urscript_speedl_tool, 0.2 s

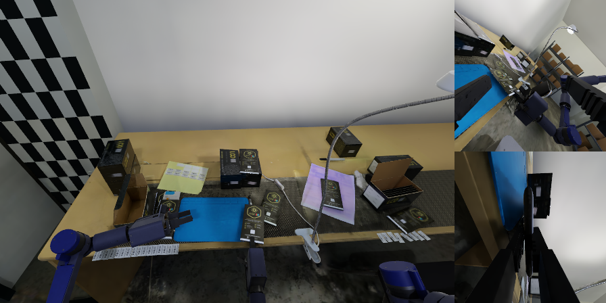R 94 711 341, 1 8 100, 1 -100 8, 8. L -121 539 337, 94 0 33, 24 -70 -67, 82. Base. Camera 744, 0 64 77, 100 -1 0

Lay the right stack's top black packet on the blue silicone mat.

speedl(in_tool([0.215, 0.035, 0.102, 0.29, 0.19, -0.02]), a=5) # right
rq_move(255) # right
speedl(in_tool([0.000, 0.000, 0.000, 0.00, 0.00, 0.00]), a=5) # left
rq_move(0) # left
set_base([0.000, 0.000, 0.00])
